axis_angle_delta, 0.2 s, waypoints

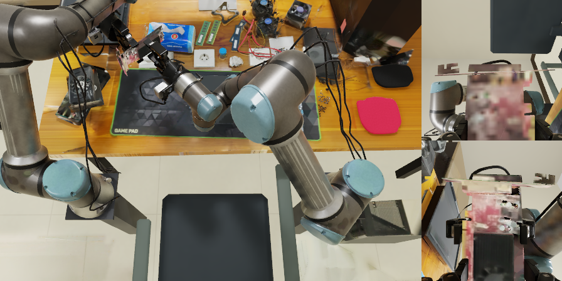R 436 212 251, 75 66 0, 0 0 100, 66. L 423 249 244, -75 -66 0, 0 0 -100, 76. Camera -254 5 1121, 38 1 -92, 0 -100 -1

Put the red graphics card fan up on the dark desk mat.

right position: 0.3 0.2 -0.2; gripper: 2.6
left position: 0.0 0.0 0.0; rotation: -0.64 -0.63 0.44 0.1; gripper: 3.6
